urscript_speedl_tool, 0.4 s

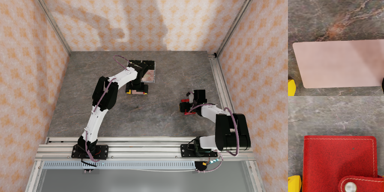R 290 925 440, -6 87 48, 99 1 11, 86. L -49 930 546, 1 100 -1, 100 -1 -5, 93. Camera 943, 0 87 49, 100 0 0

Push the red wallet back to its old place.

speedl(in_tool([0.000, 0.002, 0.000, -0.01, 0.00, 0.00]), a=5) # right
rq_move(49) # right
speedl(in_tool([0.017, 0.013, -0.024, -0.01, 0.03, 0.00]), a=5) # left
rq_move(0) # left
